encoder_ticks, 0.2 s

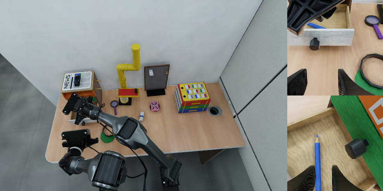R joints 53 129 -112 -13 50 -3, 347 290 98, 40 30 -87, 86 -45 24, 23. L joints 71 64 -16 -68 50 118, 204 267 102, 77 3 -64, 5 -100 0, 41. Camera -118 -34 916, 55 -2 -83, -7 -100 -2
2647,3517,774,1904,2619,2010,23,2854,2776,1869,1269,2619,3389,41

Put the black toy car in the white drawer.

2656,3491,748,1912,2667,2001,23,2854,2776,1869,1269,2619,3389,42
